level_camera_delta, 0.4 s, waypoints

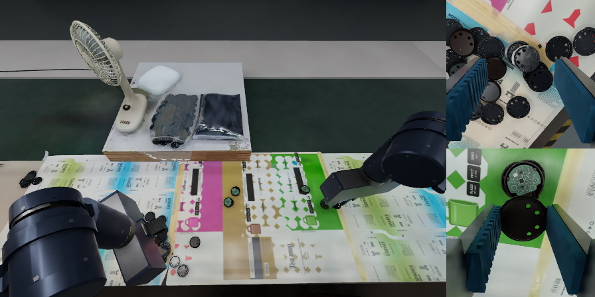R 322 541 207, 0 100 0, 98 0 18, 28. L -155 522 99, 11 99 8, 58 0 -81, 43. Camera 610, 1 81 59, 100 -1 0

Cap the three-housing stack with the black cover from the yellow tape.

R499502501500500500496 L500500500500500500499
